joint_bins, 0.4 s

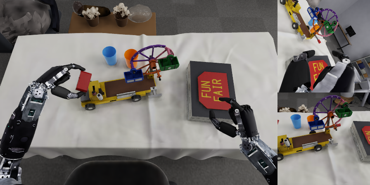R joints 15 -69 6 -122 -2 -7 -32, 321 -281 201, 77 61 -21, 51 -38 77, 43, tips 28 8 145, 17 73 142, 2 26 75, -14 30 76, -32 34 79. L joints -34 46 -9 -98 -10 13 -35, 425 175 190, 21 -80 -56, 90 -6 43, 73, tips -16 0 142, -7 95 137, 6 33 70, 22 35 69, 39 39 69. Camera 112 -23 772, 42 0 -91, -1 -100 0

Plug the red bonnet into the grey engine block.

128 128 128 128 128 128 128 128 128 128 128 128 128 128 128 128 128 128 128 128 128 128 128 137 121 137 140 147 138 137 65 128 128 128 128 128 128 128 128 128 128 128 128 128 128 128
